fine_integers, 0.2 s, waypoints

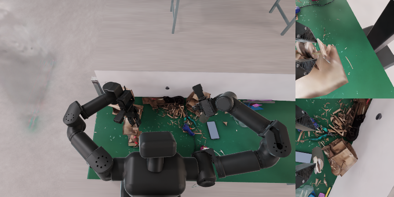R 409 -307 409, 48 -12 -87, 30 -90 30, 67. L 297 111 322, -32 -22 -92, 35 88 -33, 35. Camera -106 33 1394, 49 0 -87, 1 -100 0
40865,-30730,40910,27846,5503,6786,6693,29718,11079,32238,-5858,-27798,4216,3495

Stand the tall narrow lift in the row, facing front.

40865,-30730,40910,27864,5515,6788,6678,29948,11354,32085,-5906,-27855,4006,2857
